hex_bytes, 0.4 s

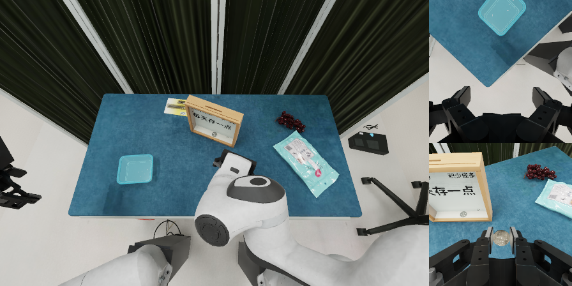R 80 605 202, 25 72 64, 92 3 -40, 24. L -475 485 93, 3 100 -1, 71 -3 -70, 85. Camera 826, 1 91 41, 100 -1 0

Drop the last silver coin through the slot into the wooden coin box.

ABF5CA7D9800B927FCFE9800800800800800800003
